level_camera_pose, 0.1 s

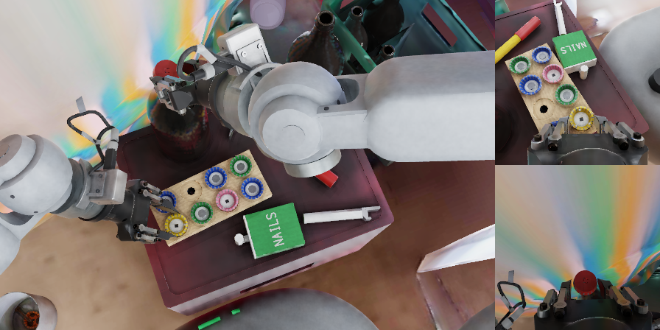R -108 770 345, -54 71 46, 79 23 57, 40. L -119 985 179, 50 87 -5, -7 -1 -100, 36. Camera 1389, 0 96 27, 100 0 0
R473692336446571546579523557040 L470746295550587495493499400036

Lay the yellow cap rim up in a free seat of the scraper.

R473692337446571546579523556000 L470747295550587495493499400051
